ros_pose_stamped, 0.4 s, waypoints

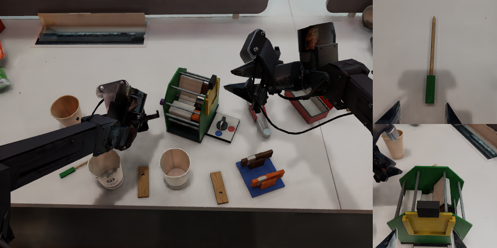R 480 -60 198, 32 84 -44, 93 -36 -1, 45. L 466 207 64, 67 22 -71, 30 -95 -1, 37. Camera 8 8 711, 57 5 -82, 4 -100 -4
right_pose: {position: {x: 0.4798, y: -0.0596, z: 0.1977}, orientation: {x: -0.700, y: -0.477, z: -0.436, w: 0.303}}
right_gripper: {position: 0.0453}
left_pose: {position: {x: 0.4659, y: 0.2069, z: 0.0640}, orientation: {x: -0.915, y: -0.141, z: -0.374, w: 0.063}}
left_gripper: {position: 0.0371}

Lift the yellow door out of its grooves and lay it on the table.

right_pose: {position: {x: 0.4798, y: -0.0596, z: 0.1977}, orientation: {x: -0.701, y: -0.477, z: -0.435, w: 0.303}}
right_gripper: {position: 0.0463}
left_pose: {position: {x: 0.4697, y: 0.2041, z: 0.0666}, orientation: {x: -0.912, y: -0.140, z: -0.381, w: 0.053}}
left_gripper: {position: 0.0381}
